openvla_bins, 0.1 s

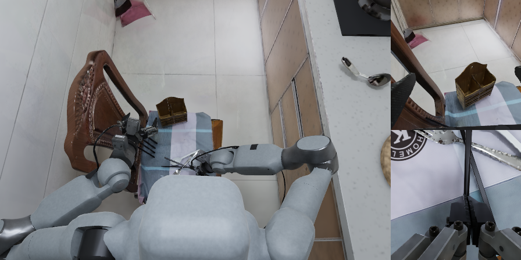R 6 197 1350, -30 26 92, 35 -87 36, 5. L -198 -56 1063, 15 -63 76, 98 17 -5, 100. Camera 1379, 1 -38 -92

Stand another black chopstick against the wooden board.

128 127 128 128 128 128 0 128 128 128 128 128 128 255
